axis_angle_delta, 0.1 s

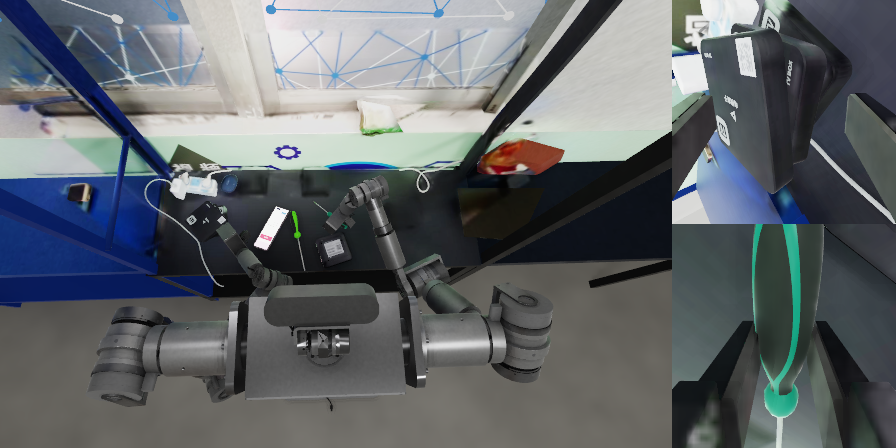R 428 -41 60, 13 16 -98, -76 65 0, 17. L 362 325 126, 61 50 -61, -51 -35 -79, 51. Camera -10 -11 1280, 33 -2 -95, -3 -100 1

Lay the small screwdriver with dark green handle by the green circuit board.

right position: -2.7 -5.6 -0.6; rotation: -0.54 -0.52 -0.66 0.9; gripper: 1.0
left position: -0.6 -5.8 -0.3; rotation: -0.31 0.59 -0.75 12.8; gripper: 5.0
